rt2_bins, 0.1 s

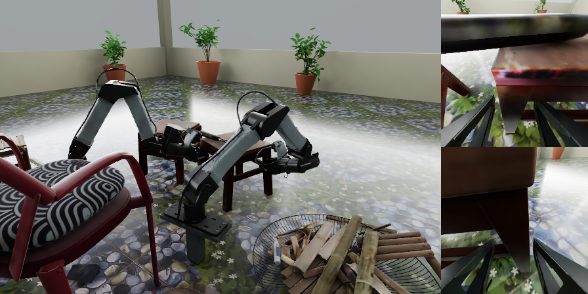R 474 -328 154, 37 86 -34, 90 -42 -9, 63. L 382 -50 181, 85 -39 -34, -42 -91 1, 62. Camera -529 -705 661, 79 49 -37, 52 -85 0

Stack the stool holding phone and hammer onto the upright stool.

0 128 128 128 127 128 127 93 128 128 128 128 127 128 95
